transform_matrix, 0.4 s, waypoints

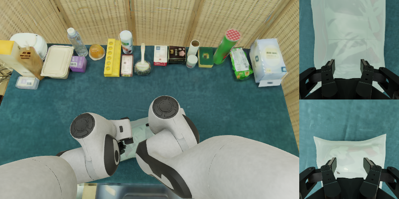R 389 -56 71, 0 0 -100, -97 -23 0, 55. L 353 97 63, 5 -19 -98, -97 -23 0, 48. Camera 231 -11 852, 36 -1 -93, 2 -100 1
right matrix: 0.232 -0.973 0.001 0.389 -0.973 -0.232 -0.003 -0.056 0.003 0.000 -1.000 0.071; gripper: 0.055
left matrix: 0.222 -0.974 0.047 0.353 -0.956 -0.227 -0.186 0.097 0.192 -0.003 -0.981 0.063; gripper: 0.048

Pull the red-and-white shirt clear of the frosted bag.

right matrix: 0.232 -0.973 0.002 0.390 -0.973 -0.232 -0.002 -0.056 0.002 -0.002 -1.000 0.059
left matrix: 0.221 -0.974 0.049 0.353 -0.956 -0.227 -0.187 0.096 0.194 -0.005 -0.981 0.049; gripper: 0.049
